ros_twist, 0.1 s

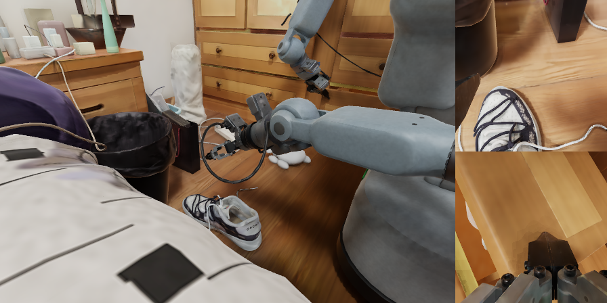R 294 -401 266, -43 -58 -69, 40 56 -72, 0. L 415 216 222, 80 -11 -59, -14 -99 0, 101. Camera 8 694 580, 54 -69 -49, -79 -62 0

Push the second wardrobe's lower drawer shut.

right_twist: {linear: {x: 0.002, y: -0.108, z: 0.000}, angular: {x: 0.00, y: 0.00, z: 0.00}}
right_gripper: {position: 0.000}
left_twist: {linear: {x: 0.000, y: 0.000, z: 0.000}, angular: {x: 0.00, y: 0.00, z: 0.00}}
left_gripper: {position: 0.101}
